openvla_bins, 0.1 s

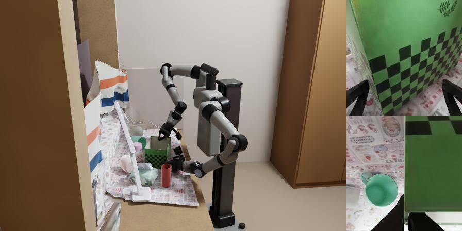R -86 150 1953, -53 76 38, -15 35 -92, 3. L -28 275 1836, -70 -13 71, 71 -24 66, 90. Base. Camera 930, 0 -94 -34

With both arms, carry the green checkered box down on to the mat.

127 128 124 126 126 127 108 129 125 131 129 130 130 255 128 128 128
